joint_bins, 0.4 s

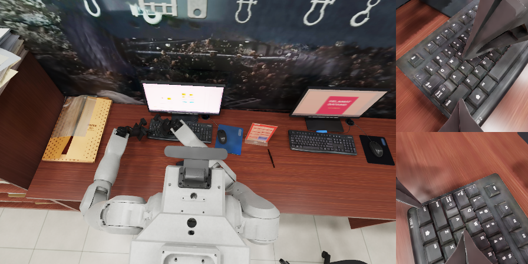R joints -33 5 45 58 0 -34 30, 648 264 54, 32 67 -67, 90 -44 -2, 0. L joints 7 39 -10 -82 8 20 53, 616 328 58, 47 -61 -64, -79 -61 0, 0. Camera -116 -2 1331, 50 0 -86, 3 -100 2

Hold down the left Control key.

126 125 135 127 119 130 124 0 128 128 128 129 128 127 128 0
